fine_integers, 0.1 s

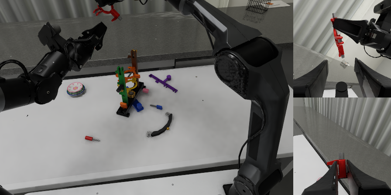R 449 56 407, 58 76 -29, 81 -56 16, 11. L 353 66 341, 84 -50 22, -52 -63 57, 45. Camera -172 -31 582, 72 -4 -70, -9 -99 -4
44867,5611,40655,-19051,-11545,-15307,1084,35292,6567,34146,15587,715,16264,4487

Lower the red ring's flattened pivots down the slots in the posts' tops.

43569,6419,42731,-18357,-11150,-16050,0,36840,6102,34726,15245,957,16206,4559
